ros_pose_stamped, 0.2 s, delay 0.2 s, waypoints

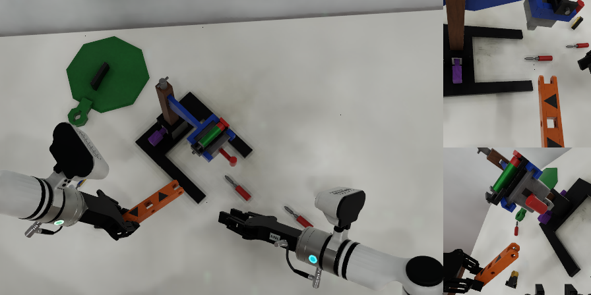R 271 -35 101, 45 77 -45, 24 -59 -77, 26. L 279 140 120, -5 -39 -92, -83 -50 25, 22. Camera 111 -3 1038, 29 -3 -96, -9 -100 0
right_pose: {position: {x: 0.2708, y: -0.0350, z: 0.1015}, orientation: {x: -0.853, y: 0.000, z: -0.263, w: 0.451}}
right_gripper: {position: 0.0265}
left_pose: {position: {x: 0.2787, y: 0.1403, z: 0.1201}, orientation: {x: 0.862, y: -0.465, z: 0.075, w: 0.187}}
left_gripper: {position: 0.0225}

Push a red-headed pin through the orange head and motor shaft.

right_pose: {position: {x: 0.2735, y: -0.0620, z: 0.0852}, orientation: {x: -0.878, y: -0.096, z: -0.316, w: 0.347}}
right_gripper: {position: 0.0263}
left_pose: {position: {x: 0.2788, y: 0.1397, z: 0.1205}, orientation: {x: 0.862, y: -0.464, z: 0.074, w: 0.191}}
left_gripper: {position: 0.0000}
